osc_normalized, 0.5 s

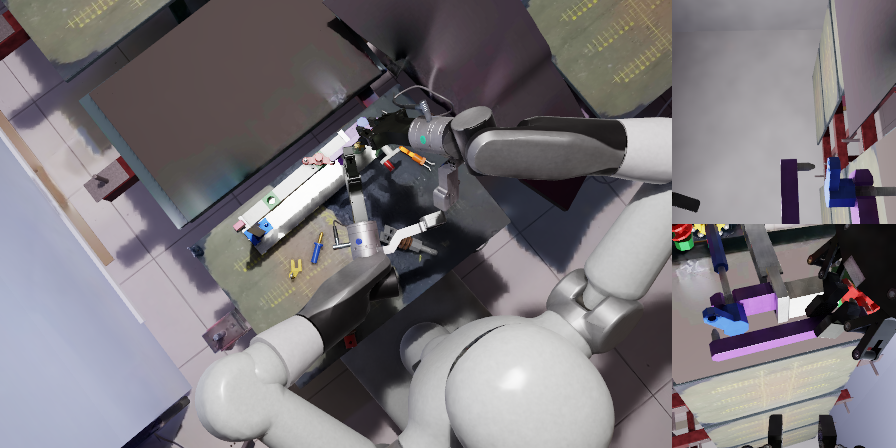R 485 -139 324, 57 26 -78, -5 96 29, 22. L 484 -91 244, 88 -48 0, 0 0 -100, 11. Camera 329 67 1302, 6 -5 -100, -63 -77 0

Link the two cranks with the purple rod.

[0.000, 0.000, 0.000, 0.000, 0.000, 0.000, 0.42, 0.004, 0.001, -0.070, 0.001, 0.041, -0.019, 1.00]
